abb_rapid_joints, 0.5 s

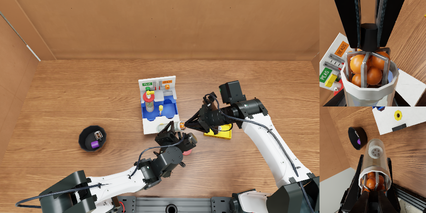R joints 15 83 70 -57 -49 39, 266 -54 236, 3 79 -62, -26 -59 -77, 11. L joints -62 77 29 28 -45 35, 271 0 191, 94 -24 -26, -35 -58 -74, 38. Camera -18 47 923, 46 1 -89, 1 -100 -1
T_ROB_R: MoveAbsJ [14.7,83.0,70.0,-57.2,-49.2,38.6], vmax, fine, tool0;
T_ROB_R: g_MoveTo 11.4;
T_ROB_L: MoveAbsJ [-61.9,77.1,28.5,27.7,-45.2,35.1], vmax, fine, tool0;
T_ROB_L: g_MoveTo 37.8;

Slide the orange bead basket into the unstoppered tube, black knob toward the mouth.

T_ROB_R: MoveAbsJ [15.7,84.6,68.9,-55.0,-48.5,41.1], vmax, fine, tool0;
T_ROB_R: g_MoveTo 31.9;
T_ROB_L: MoveAbsJ [-61.9,77.1,28.5,27.7,-45.1,35.1], vmax, fine, tool0;
T_ROB_L: g_MoveTo 27.8;
